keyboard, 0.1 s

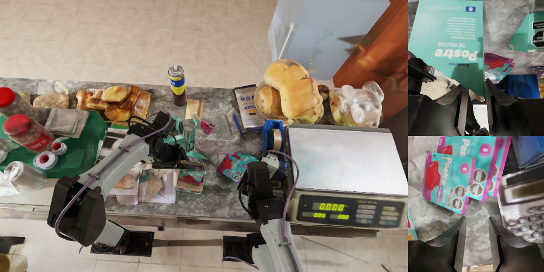R 171 813 205, 11 77 62, 92 16 -35, 30. L -58 786 261, 33 94 -5, 13 0 99, 22. Camera 894, 1 90 43, 100 -1 0

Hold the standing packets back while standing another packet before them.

R> d1 f5 i2 e3 j6 z8 L> x1
